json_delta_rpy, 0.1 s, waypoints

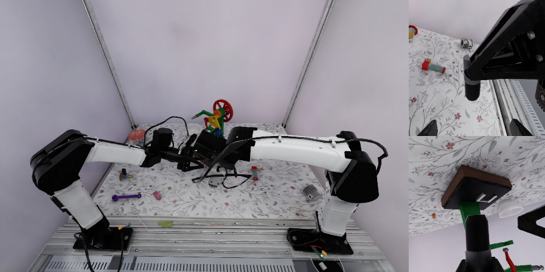R 230 -35 214, 66 8 -74, 14 96 22, 21. L 232 31 191, -15 -97 -21, -94 7 32, 66. Camera -176 4 666, 77 2 -64, 1 -100 -2

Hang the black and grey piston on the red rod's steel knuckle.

{"right": {"rotation": {"roll": -0.4, "pitch": 0.4, "yaw": -0.3}, "grip": 0.00}, "left": {"position": {"x": -0.7, "y": -29.1, "z": -10.5}, "rotation": {"roll": -2.0, "pitch": 0.6, "yaw": -3.4}}}
